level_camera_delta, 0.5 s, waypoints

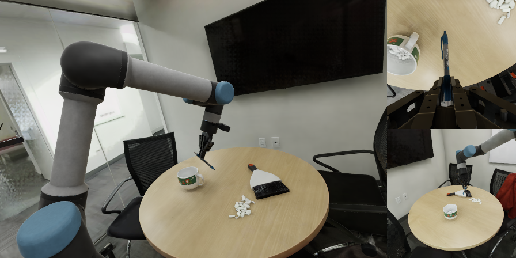R -37 330 790, -46 88 -10, 28 3 -96, 10. Camera 559, -6 25 97, 97 23 0

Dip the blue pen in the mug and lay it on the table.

R411506645479505562490
